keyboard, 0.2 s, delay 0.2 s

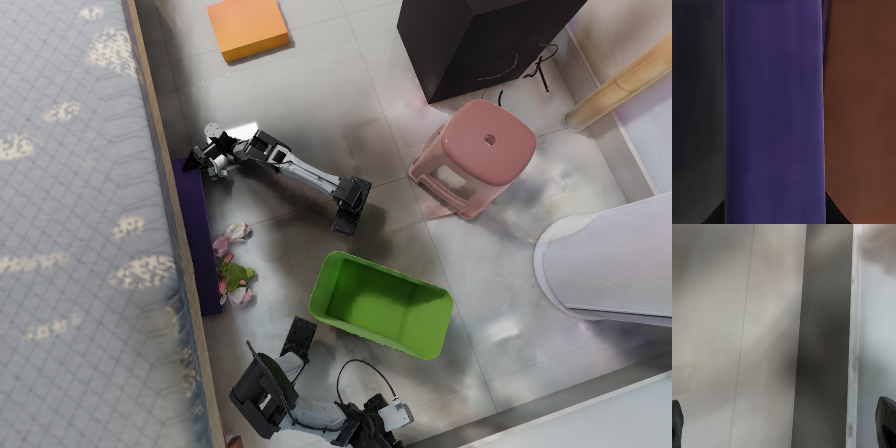R 165 977 -394, 64 73 -24, 34 -56 -76, 94. L -563 1113 426, -77 2 -64, 4 -100 -8, 24. Camera 1180, 0 98 19, 100 0 0

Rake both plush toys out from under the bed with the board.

L> d12 w14 x24
